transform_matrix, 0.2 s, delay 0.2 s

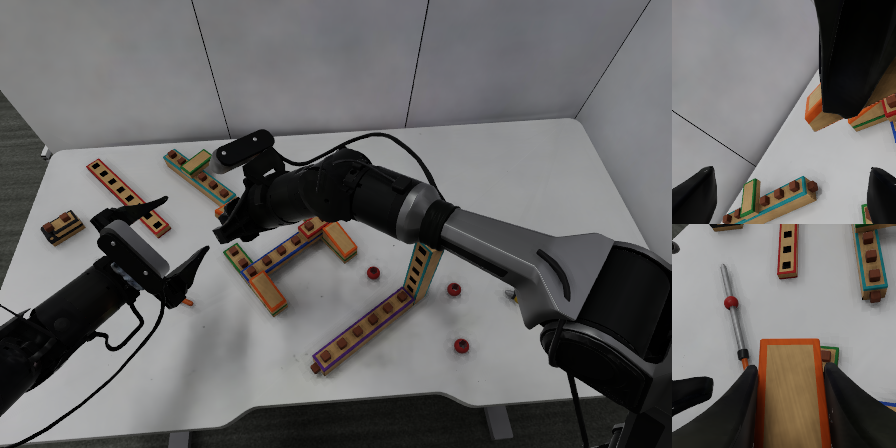R 339 135 212, 35 64 -68, 71 -66 -24, 31. L 316 210 217, 82 -47 -32, -55 -53 -64, 77. Camera -3 8 704, 54 -2 -84, -5 -100 -1
right matrix: 0.605 0.714 0.354 0.339 0.402 -0.657 0.638 0.135 0.688 -0.244 -0.684 0.212; gripper: 0.031
left matrix: -0.132 -0.554 0.822 0.316 -0.706 -0.529 -0.471 0.210 0.696 -0.642 -0.322 0.217; gripper: 0.077

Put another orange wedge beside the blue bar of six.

right matrix: 0.628 0.624 0.465 0.382 0.456 -0.779 0.430 0.163 0.630 -0.058 -0.774 0.112; gripper: 0.000
left matrix: -0.176 -0.664 0.727 0.311 -0.864 -0.249 -0.437 0.264 0.471 -0.705 -0.530 0.120; gripper: 0.078
